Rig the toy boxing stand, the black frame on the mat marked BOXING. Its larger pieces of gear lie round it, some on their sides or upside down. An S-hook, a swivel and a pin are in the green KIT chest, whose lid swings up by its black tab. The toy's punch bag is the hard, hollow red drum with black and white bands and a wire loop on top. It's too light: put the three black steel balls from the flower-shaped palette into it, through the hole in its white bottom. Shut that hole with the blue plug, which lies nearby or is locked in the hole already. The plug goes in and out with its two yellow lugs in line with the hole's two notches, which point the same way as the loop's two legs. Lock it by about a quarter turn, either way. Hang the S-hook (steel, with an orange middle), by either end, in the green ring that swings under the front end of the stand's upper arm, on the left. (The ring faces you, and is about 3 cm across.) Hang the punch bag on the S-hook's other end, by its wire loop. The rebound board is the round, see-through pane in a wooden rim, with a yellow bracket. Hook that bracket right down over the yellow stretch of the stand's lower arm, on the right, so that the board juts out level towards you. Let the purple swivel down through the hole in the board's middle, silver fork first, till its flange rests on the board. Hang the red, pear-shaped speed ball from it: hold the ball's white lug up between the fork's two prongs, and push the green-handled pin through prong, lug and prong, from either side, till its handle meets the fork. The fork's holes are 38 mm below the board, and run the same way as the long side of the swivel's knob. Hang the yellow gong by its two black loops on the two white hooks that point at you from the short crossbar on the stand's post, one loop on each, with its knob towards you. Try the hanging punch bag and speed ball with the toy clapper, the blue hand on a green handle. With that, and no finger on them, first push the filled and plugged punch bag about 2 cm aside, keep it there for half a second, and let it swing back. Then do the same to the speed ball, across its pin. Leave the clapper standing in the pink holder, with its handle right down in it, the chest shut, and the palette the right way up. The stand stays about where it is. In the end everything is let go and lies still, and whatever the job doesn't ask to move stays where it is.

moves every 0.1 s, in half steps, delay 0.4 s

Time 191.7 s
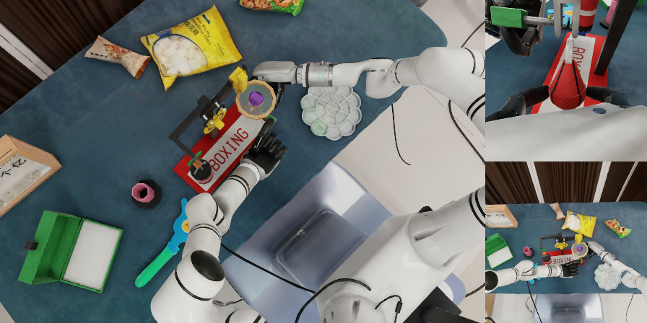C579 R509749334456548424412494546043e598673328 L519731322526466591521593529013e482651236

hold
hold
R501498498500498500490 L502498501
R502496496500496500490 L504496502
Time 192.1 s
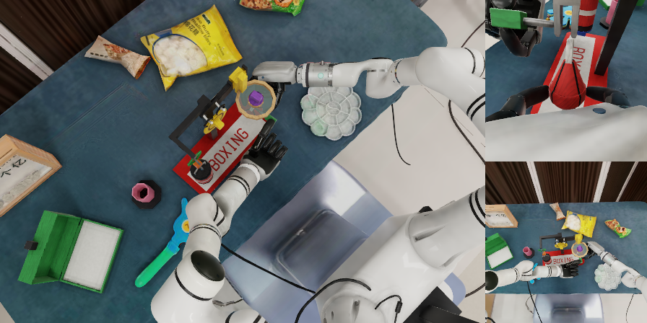C579 R509749334456548424412494546043e598673328 L519732321526467591521594528013e482652236

R501490498 L504494502501498503491
R500484500 L501494503
R498488499 L496496503
R496488500 L495496502
R496486498 L495498502
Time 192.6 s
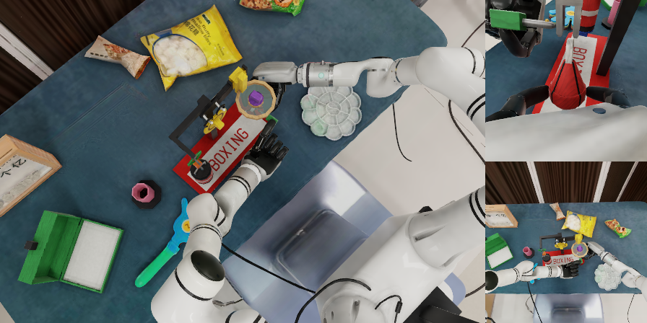C579 R510748334457547423411494545043e598673329 L520732321527467590520594528013e482651236

R497488501 L494498504
R497488501 L496498505
R498484499
R496486500
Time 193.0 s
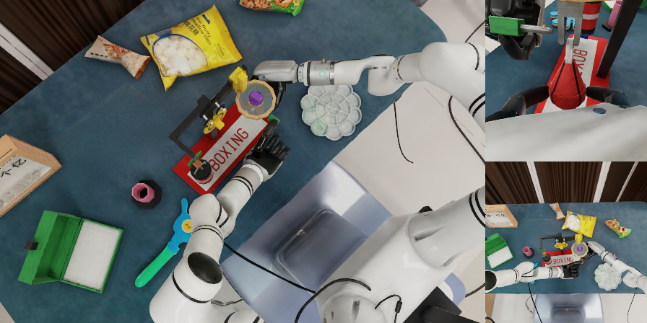C579 R510746334458548423411494545043e598670330 L521731321527467591520594528013e481651236

R496488500
R498486499
R497488501
R497494501
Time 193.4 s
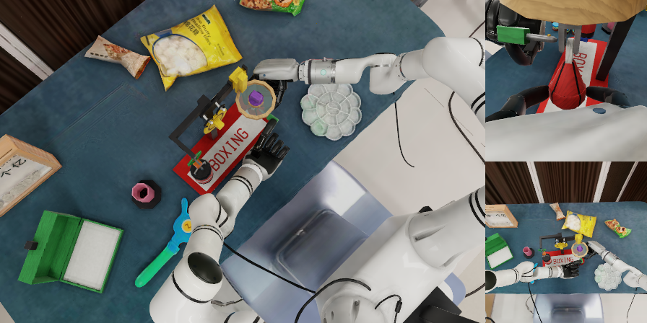C579 R510744334458548423411494545043e598668331 L520731321526467591520594529013e481651236

R496496498
R496496498
R496496498
R496498498
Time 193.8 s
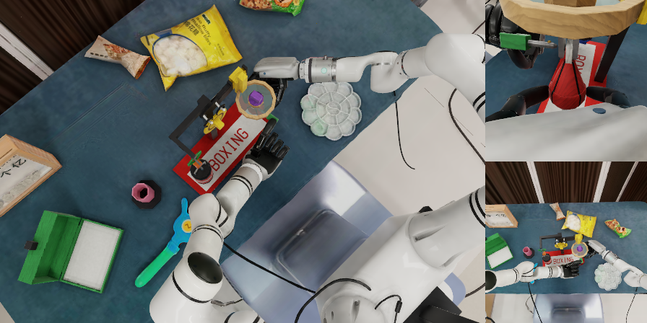C579 R510743334458548423411494545043e599666331 L520731321526467591520594529013e481651236

hold
hold
hold
hold
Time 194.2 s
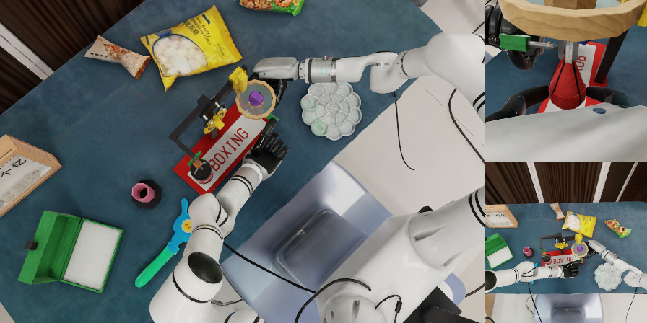C579 R510742334458548423411494545043e599666331 L520731321526467591520594529013e482651236

L495500502
L491500505
L493500505
L495500506
L492500507
L495500506
L493500505
L494502504
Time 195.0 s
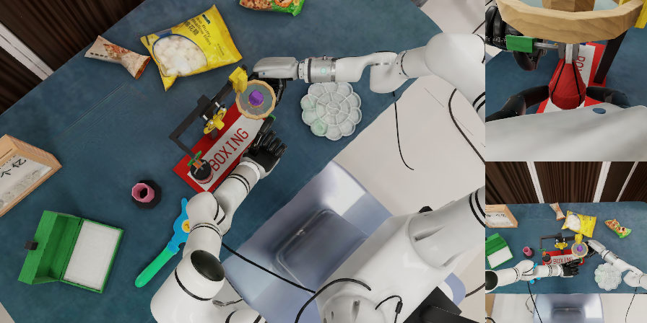C579 R509742334458548423411494545043e599666331 L518731322525467591520594529013e482651236

L493502505
L491500505
L493500505
L492502507
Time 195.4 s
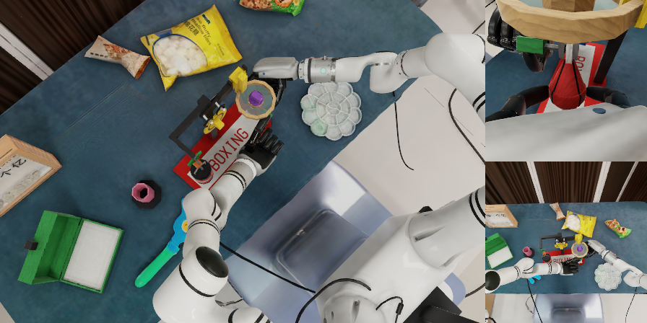C579 R509742334458548423411494545043e599666331 L516730324525467591520594529013e483651238

L488502507
L500500500500500500491
hold
hold
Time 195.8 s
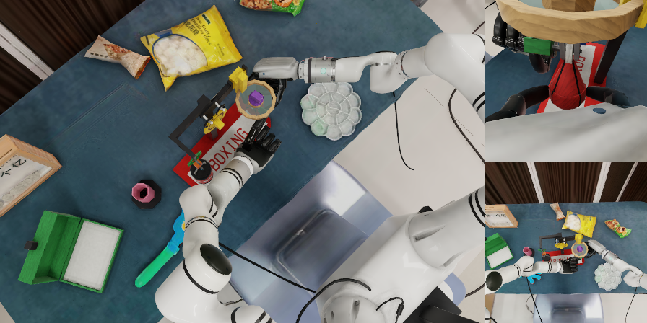C579 R509742334458548423411494545043e599666331 L515730325526467591520594529013e484651239

hold
hold
R502498501
L497500501
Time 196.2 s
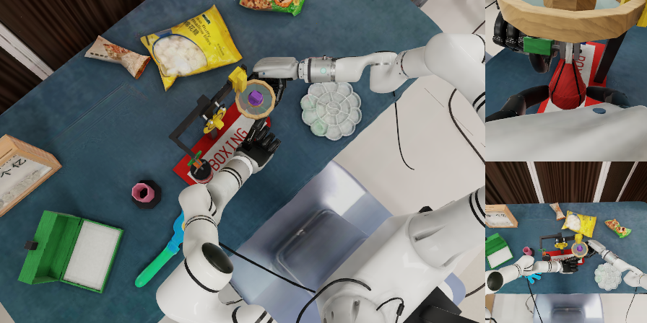C579 R509742334458548423411494545043e599666331 L515730326526467591521594528013e485651239

L496498500
L496498498
L496500500
R503502504 L496500503
R502502505 L496500503
R502502505 L500502500
R501502503 L497502501
L496502503
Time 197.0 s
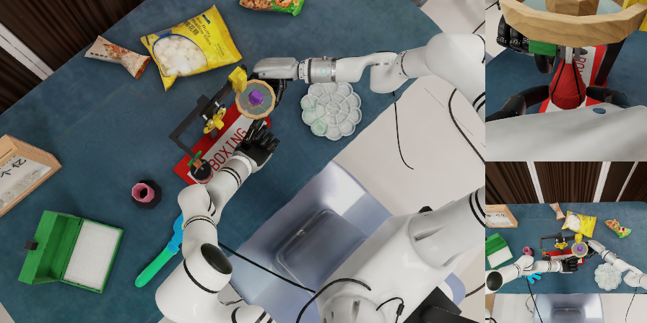C579 R510742333458547423411493545043e599666331 L514730326525467591520594529013e485651239

L494502504
L492502503
L492500503
L492500503
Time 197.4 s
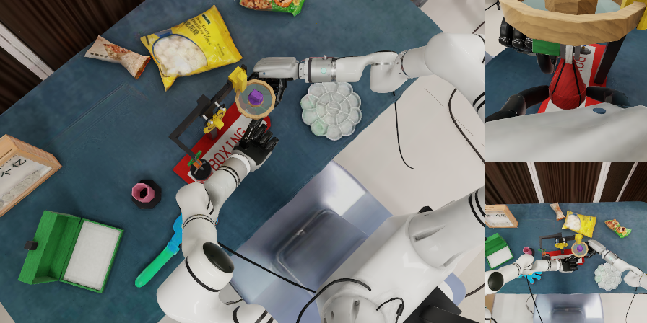C579 R510742334458547423411493545043e599666331 L513730327525466591521593529013e485652239

L492500503
L492500503
L492500503
L492500503
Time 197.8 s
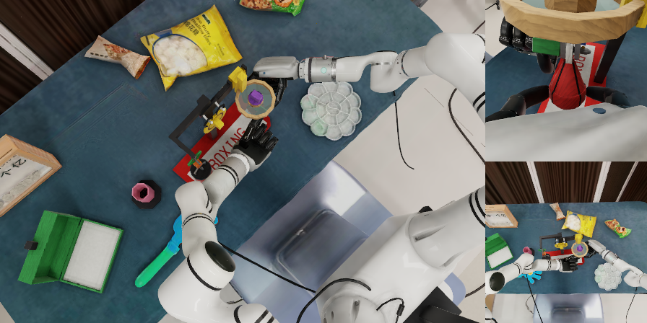C579 R510742334458548423411494545043e599666331 L513730327526466590521593528013e485652240

L492500503
L492500503
L495500502
L496500500
L496500500500500500521
L496500500500500500521
L496500500502500501512
L504502497500500500505
L504502500
L505500498
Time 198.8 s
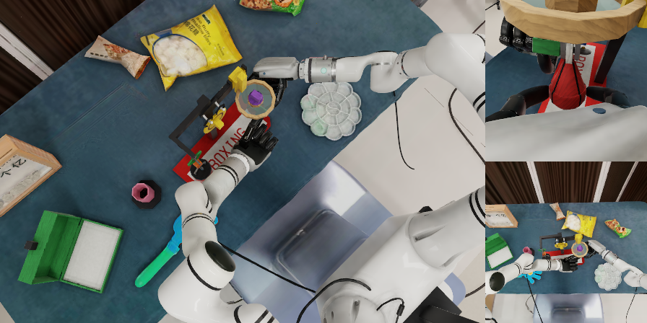C579 R510742334458548423411494545043e599666331 L513730327526467591521593528017e485652240

L504500497
L504500497
hold
hold
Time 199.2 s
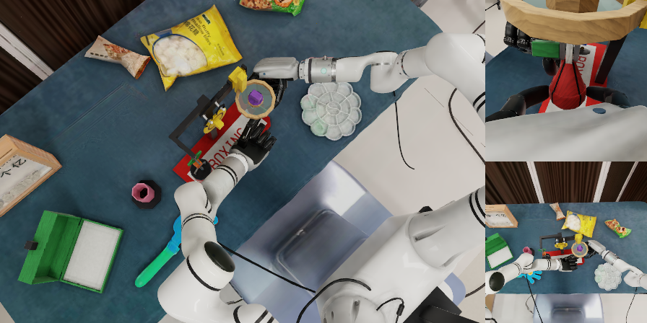C579 R510742334458548423411494545043e599666331 L512730327526467591520594529022e485652239

hold
L500504491
L499508479
L496506485
R500500500500500500527 L494504488
R500500500500500500527 L495504487
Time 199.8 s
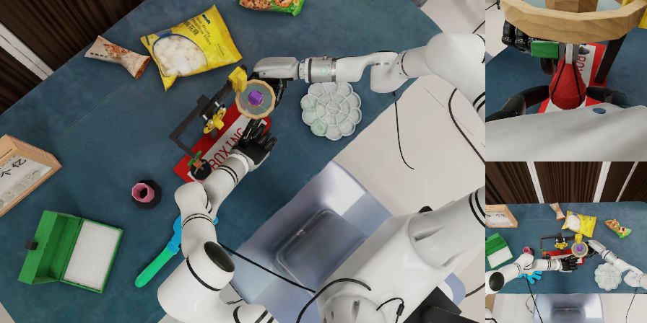C579 R510742334458548423411494545043e599666331 L513730327526466591521594529022e485652239

R500500500500500500519 L496508485
R500500500500500500506 L497504492
L497502492
L496504489
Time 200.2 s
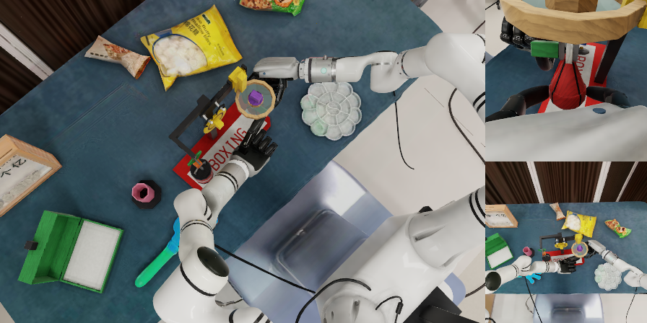C579 R510742334458548423411494545049e599666331 L513731323526466590521593529022e483652237

L497506488
L496506489
L496502494
hold
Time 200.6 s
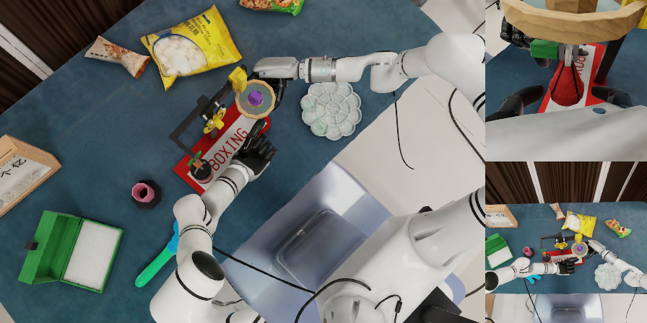C579 R510742334458548423411493545058e599666331 L513732321526466590521593529022e482652236

hold
hold
hold
hold
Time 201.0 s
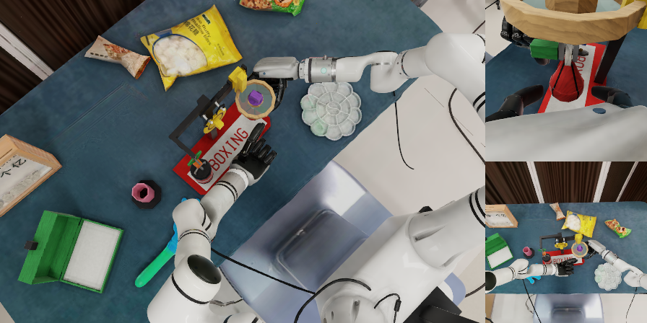C579 R510742334458548423411493545058e599666331 L512733319526466590521593529022e481652235

hold
hold
hold
hold
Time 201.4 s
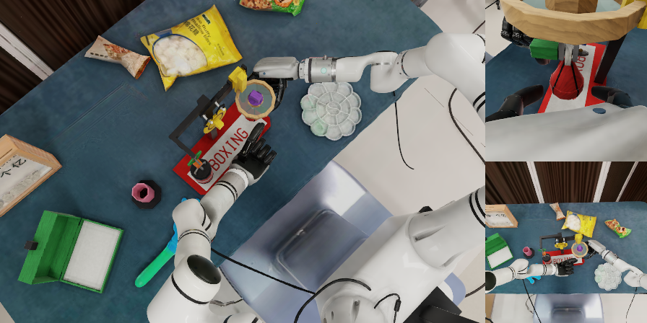C579 R510742334458548423411493545058e599666331 L512733319526466591521593529022e481652234

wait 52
R504496506 L495496493500498496512
R507492512 L490490489500496491512
R520486532 L478476476501492479507
R530480543 L469466463503488470500
R548488543503510499500 L468470460503488475500
R560496536502516501500 L472472466502488477500
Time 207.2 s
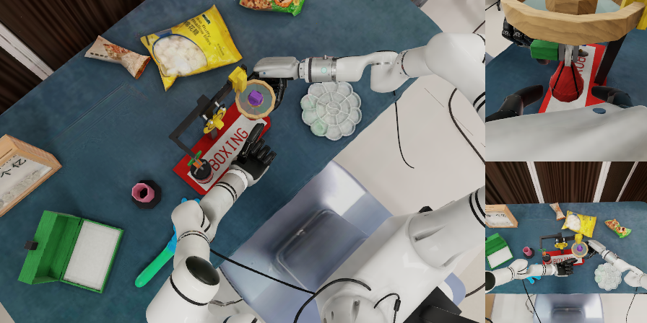C579 R510742334458547423411494545058e599666332 L512732318524466591522593529028e480652233

R566498534497520501500 L474472472502488477500
R537494525499512502500 L484482483502494487500
R538494523497512501500 L484482483502494487500
R552494525500516500500 L478478476501490480500
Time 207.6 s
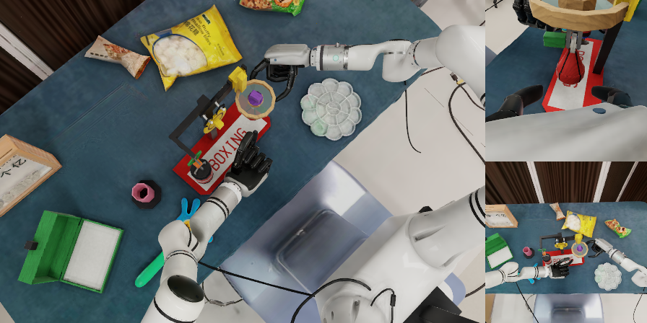C579 R518739342455548425413493548058e604663333 L506726311511461592536587533030e475652227

R566498534500522500500 L473476469501488479500
R541494522499514502500 L481484480502492487500
R542494523500514500500 L480484482500492487500
R556492527500518500500 L476478475501488480500
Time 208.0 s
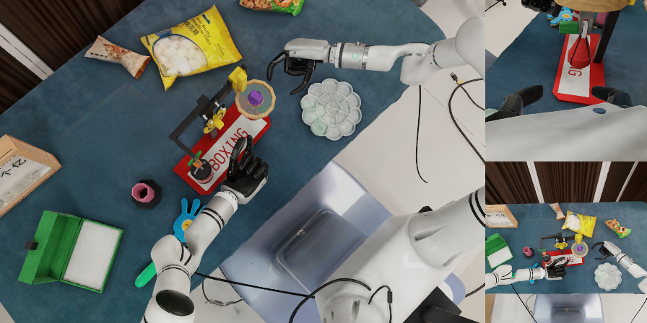C579 R528739347447547430418493557058e612661335 L502722307500460592545582536030e472652221

R568494533500522500500 L472476471501488479500
R541494520500514500500 L483484481502492486500
R514496507500506500500 L477478473502488483500
L464470460502482472500
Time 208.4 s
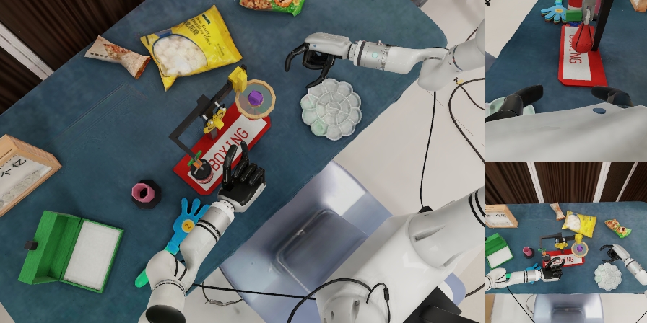C579 R538738352439547436425493566058e620659335 L498718302489460591551576540030e470652216

L454464458504480469500
L455466456503480466500
L454466458505480467500
L454470458504478469500
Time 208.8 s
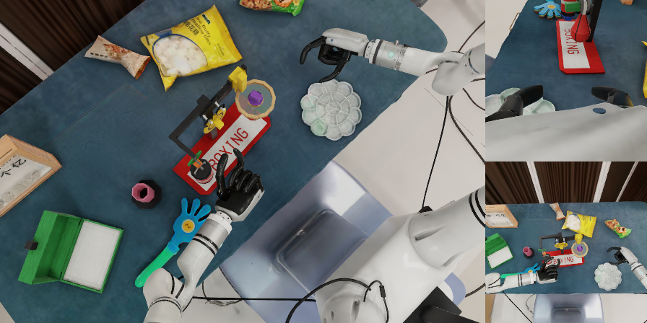C579 R545738355434548442431493572058e625658334 L493714296475462589558568545030e468652210

L453472460503478470500
L452472461504478469500
L450476465504478469500
L451478468506478470500
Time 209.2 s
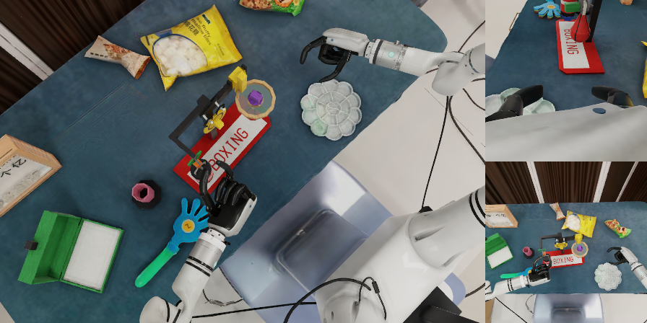C579 R545737355434548442431493572058e625658334 L483707287454469583565551556030e466651201

L449480471505478471500
L449484473506478470500
L447486477506476470500
L447490477505476471500
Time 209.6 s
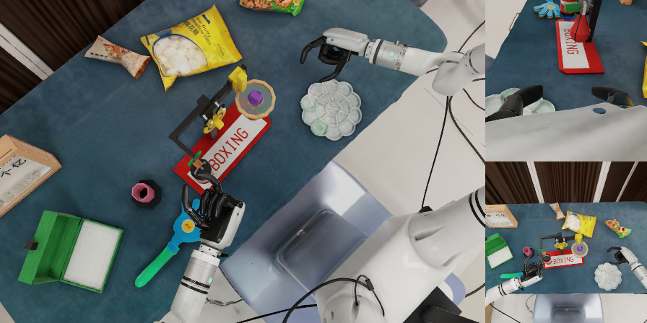C579 R545737355434548442431493572058e625657334 L474702280435480574566535567030e465651193

L447492481507478472500
L446494483507478472500
L445498485505476471500
L445500485505476471500
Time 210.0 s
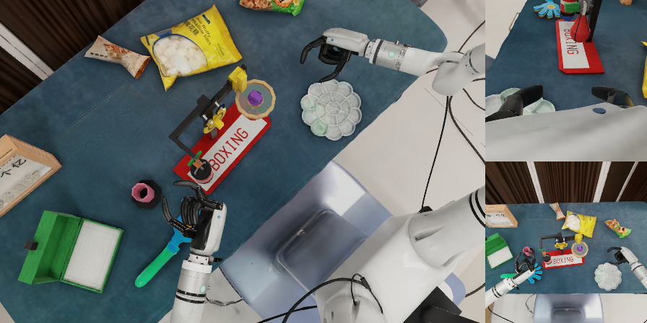C579 R545737355434548442431493572058e625657334 L463700275421494561559518578030e466651187

L444502486507476472500
L445504489507476472500
L446506492507476472500
L446510492505476471500
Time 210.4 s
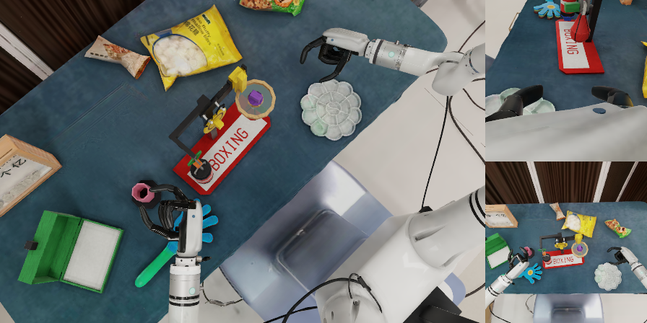C579 R545737355434548442431493572059e625657334 L452699271412510547548503588030e466651184

L444512491505476471500
L444512491507474472500
L446514492507474472500
L448516493505476471500
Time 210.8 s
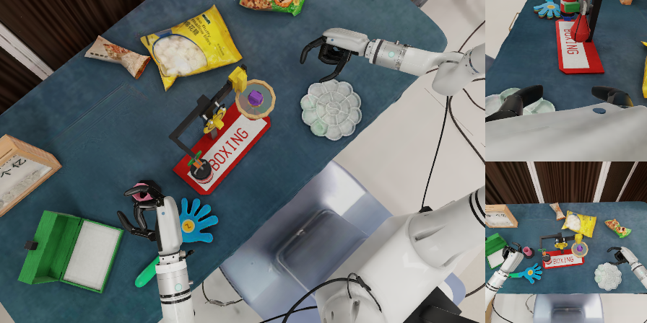C579 R545737355434548442431493572059e625657334 L442700269409525534533492594030e466651183

L447516494505476471500
L445514494507476472500
L448516493507476472500
L448516493506476474500
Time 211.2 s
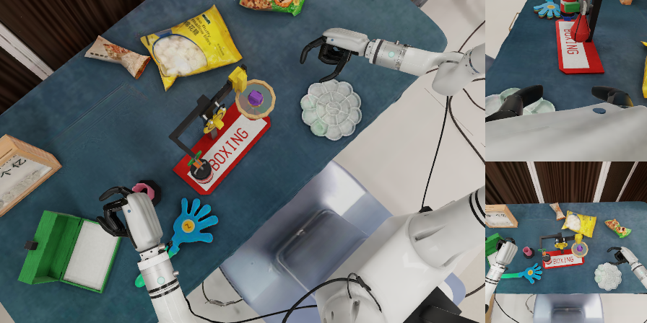C579 R545737355434548442431493572059e625657334 L429703267412545517510482598030e466651183

L448516493507476472500
L449516491507476472500
L450516489508476475500
L450518489509476473500
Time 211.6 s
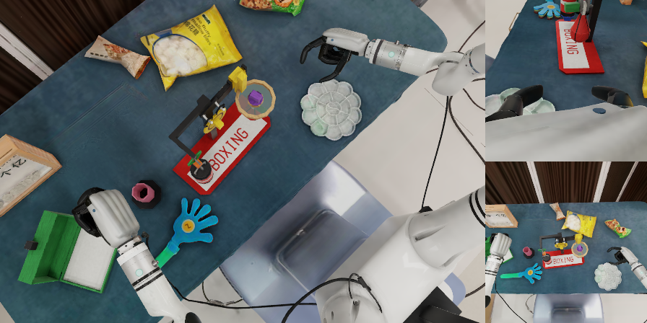C579 R545737355434548442431493572059e625657334 L418707265422562505488478597030e466649184

L452518490509476473500
L452516490509476473500
L452518488509476473500
L453518486509476473500
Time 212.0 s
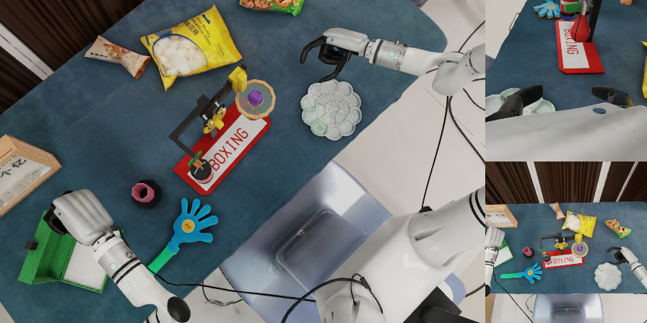C579 R545737355434548442431493572059e625657334 L407711263436577496466477591030e465647186

L456518485509476471500
L457516484509476471500
L457516484510476474500
L459518484512478475500
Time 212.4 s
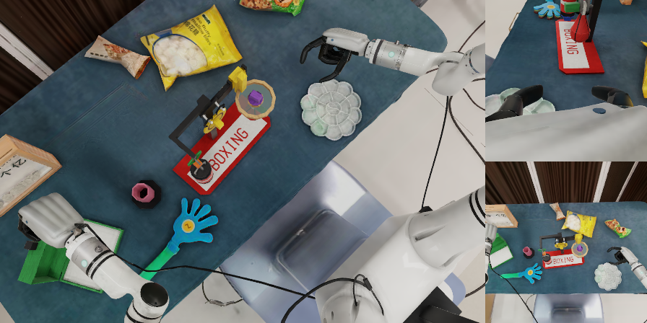C579 R545737355434548442431493572059e625657334 L397715260455589491446481582030e465645189

L479512492508488484500
L484512492507490486500
L478514490509486482500
L474512485508486484500
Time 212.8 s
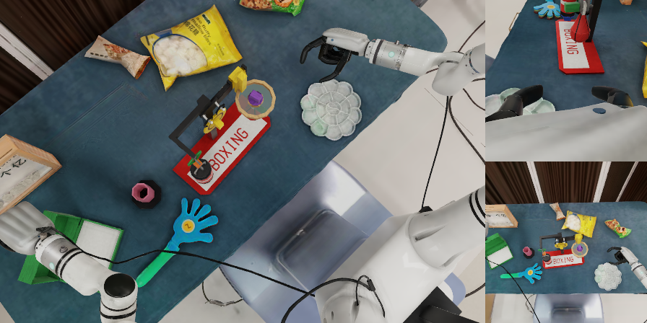C579 R545737355434548442431493572059e625657334 L389719256473596491431487572030e465643192

L488510497504494491500
L493508497502494492500
L492510494503492490500
L489506495503492493500
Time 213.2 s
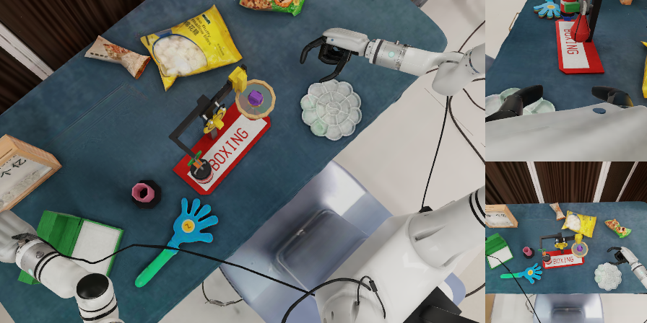C579 R545737355434548442431493572059e625657334 L383721253487599495422493562030e465643195

L491508496503494493500
L491508496503496493500
L491508496503494493500
L493508497503494493500
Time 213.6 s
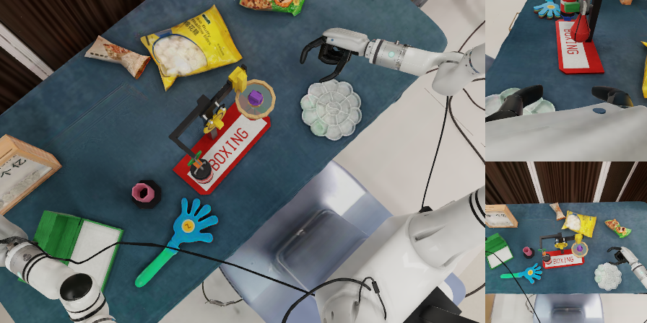C579 R545737355434548442431493572059e625657334 L380723252494600497418496558030e465643198

L497504501
hold
hold
hold
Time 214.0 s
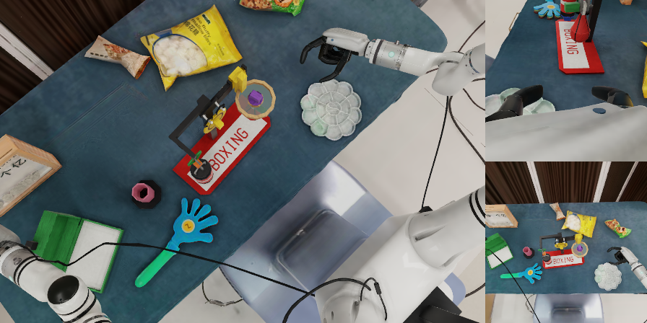C579 R545737355434548442431493572059e625657334 L378724250498600499416499554030e465643201

hold
L503510499
L504516497
L504532491
L506544487496498503500
L519540485
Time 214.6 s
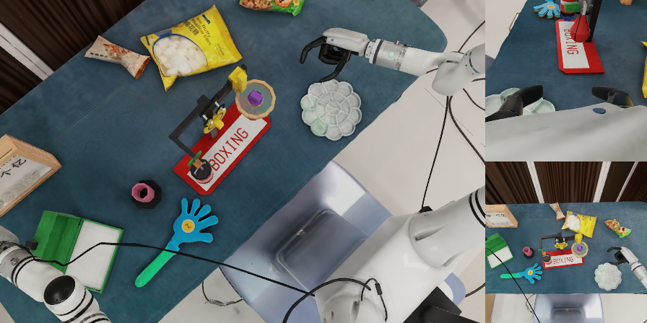C579 R545737355434548442431493572059e625657334 L378725250500600501415500553030e465644202

L531526486
L543504481502500505500
L552488476503498508500
L559488475501500507500
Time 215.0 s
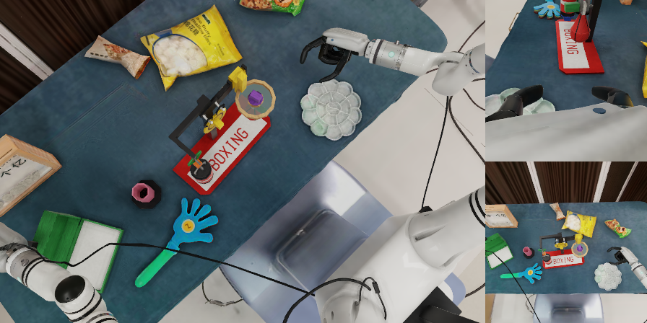C579 R545737355434548442431493572059e625657334 L380731249500600500415500553031e465648200

L558490477503500508500
L556498476503500508500
L555504478503500508500
L556512480503500508500
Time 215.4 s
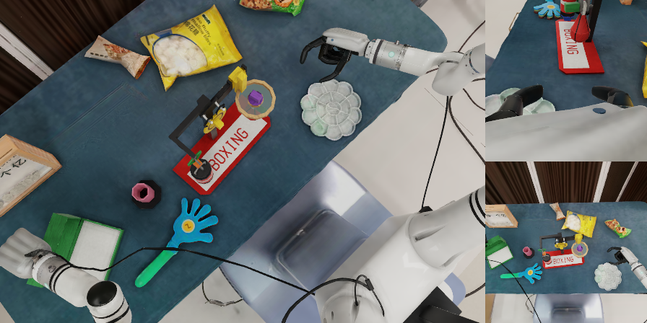C579 R545737355434548442431493572059e625657334 L390733246498600501415497552031e465648191

L558520481503500508500
L555530482505500507500
L553536483504500506500e509540491
L550544484504500506500e510546498
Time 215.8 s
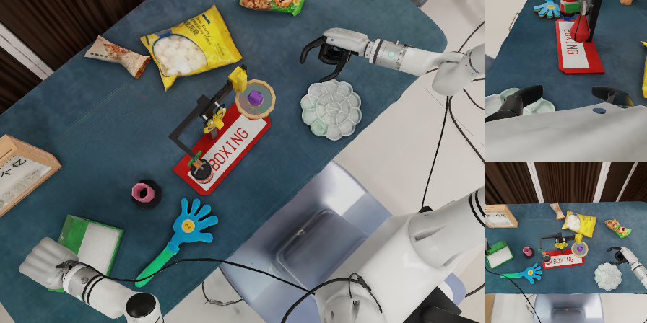C579 R545737355434548442431493572059e625657334 L403734241493600503415492552031e466648183

L545544489504502506500
L530528492
L520526494501500503500
L517526497502500505500
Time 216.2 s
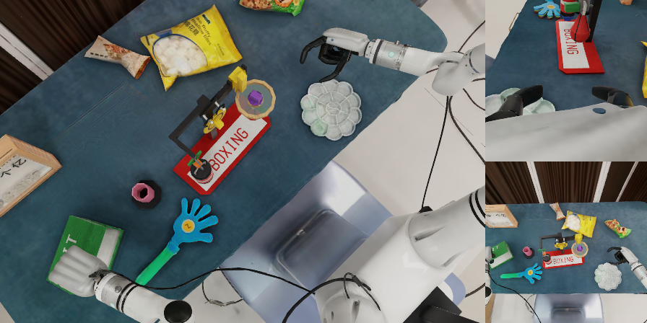C579 R545737355434548442431493572059e625657334 L414740238488599506415486551031e468656180

L522530495
L515524496503500504500
L510518498
L509516500
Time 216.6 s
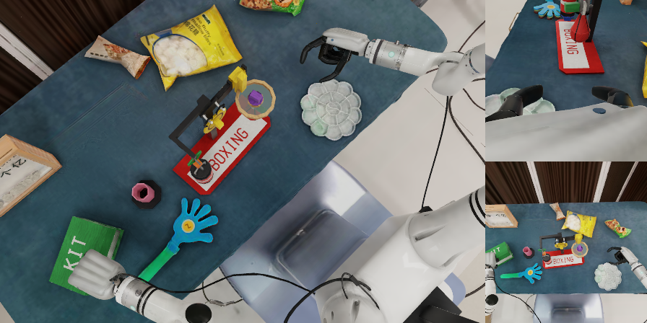C579 R545737355434548442431493572059e625657334 L419747236485599507416483552031e470664179

L504508502
L503508499503502504500
L504508500
L505512498
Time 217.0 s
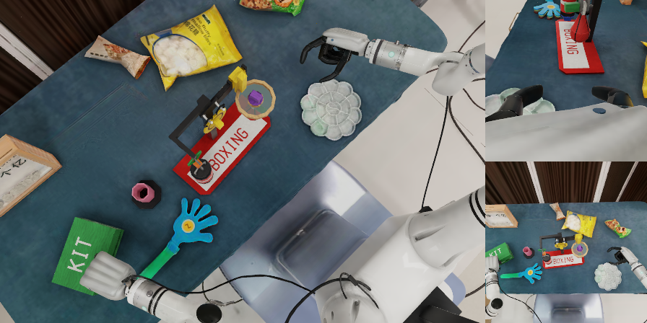C579 R545737355434548442431493572059e625657334 L423752235484598508416482551031e472670179

L504510500
L504508500
L504506500
L504504500
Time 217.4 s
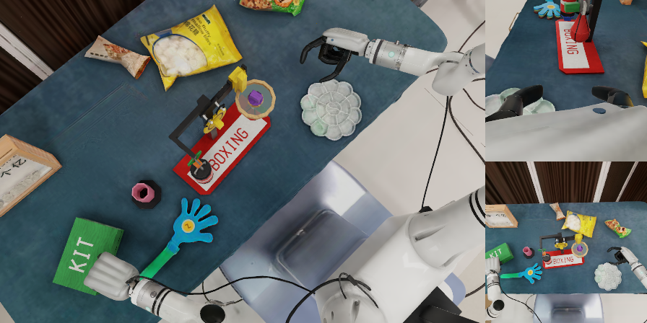C579 R545737355434548442431493572059e625657334 L423754235483598509416481551031e473672179

L504504500
L504504500
L504504500
L504504500
